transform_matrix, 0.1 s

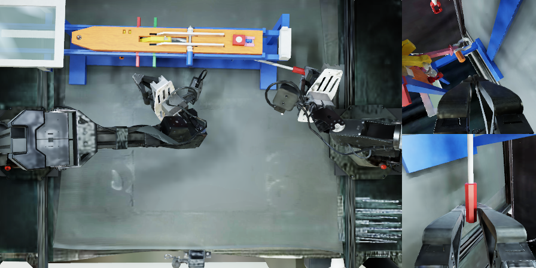R 178 -281 89, 72 9 -69, 69 -19 70, 13. L 166 148 94, 69 66 -28, -42 5 -91, 0. Camera 10 -13 839, 2 0 -100, 0 -100 0
right matrix: 0.068 0.691 0.720 0.178 0.977 -0.190 0.091 -0.281 0.200 0.697 -0.688 0.089; gripper: 0.013
left matrix: 0.586 -0.416 0.695 0.166 -0.749 0.048 0.661 0.148 -0.309 -0.908 -0.283 0.094; gripper: 0.000

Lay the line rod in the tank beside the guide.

right matrix: 0.059 0.697 0.715 0.182 0.981 -0.174 0.088 -0.279 0.186 0.696 -0.694 0.085; gripper: 0.000
left matrix: 0.587 -0.416 0.694 0.166 -0.749 0.047 0.661 0.148 -0.308 -0.908 -0.284 0.093
